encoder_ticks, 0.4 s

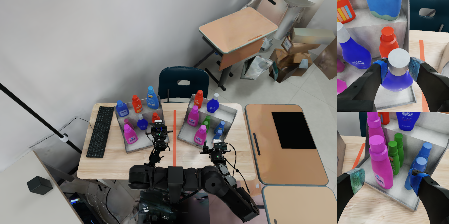R joints -51 48 14 134 43 -20 -9, 262 -211 273, 93 8 -35, 9 -100 0, 60. L joints -7 -4 23 103 4 30 44, 386 108 222, 89 12 -44, 13 -99 0, 29. Camera -180 11 1345, 51 3 -86, 3 -100 -2
1465,2592,2205,3578,2543,1826,1947,60,1972,2001,2308,3219,2097,2384,2554,29

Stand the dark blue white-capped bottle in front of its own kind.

1465,2592,2205,3578,2543,1826,1947,61,1989,1941,2236,3247,2029,2346,2543,0
